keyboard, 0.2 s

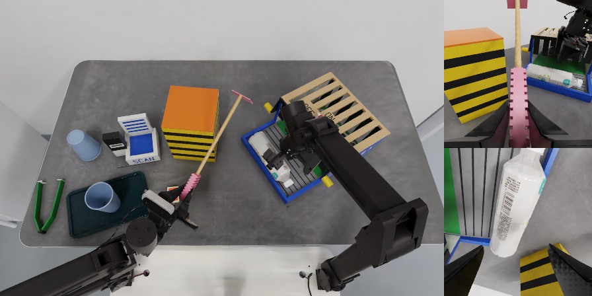R 170 755 354, -21 95 24, -71 2 -70, 76. L -92 703 210, 53 25 81, 84 1 -55, 18. Camera 893, 0 90 43, 100 0 0

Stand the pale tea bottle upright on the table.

R> a4 f2 w6 k1 e4 L> x18
